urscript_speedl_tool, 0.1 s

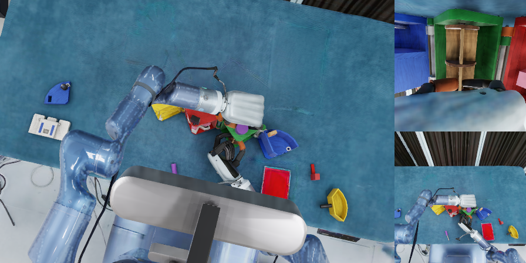R 113 1008 179, 50 1 87, -87 5 50, 3, tips 5 105 99, -7 112 129, -13 79 74, -29 85 66, -47 88 59. L 120 949 193, -2 96 -28, 99 -1 -13, 30, tips -2 101 114, 15 130 135, 23 76 92, 36 81 76, 55 87 71. Camera 1103, 0 98 18, 100 0 0

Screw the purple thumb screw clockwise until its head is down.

speedl(in_tool([0.000, 0.000, 0.000, 0.00, 0.00, 0.00]), a=5) # right
rq_move(255) # right
set_thumb([0.000, 0.000, 0.000]) # right
set_index([0.000, 0.000, 0.000]) # right
set_middle([0.000, 0.000, 0.000]) # right
set_ring([0.000, 0.000, 0.000]) # right
set_little([0.000, 0.000, 0.000]) # right
speedl(in_tool([0.003, -0.003, -0.003, -0.02, 0.01, 0.04]), a=5) # left
rq_move(153) # left
set_thumb([0.000, 0.000, 0.000]) # left
set_index([0.000, 0.000, 0.000]) # left
set_middle([0.000, 0.000, 0.000]) # left
set_ring([0.000, 0.000, 0.000]) # left
set_little([0.000, 0.000, 0.000]) # left
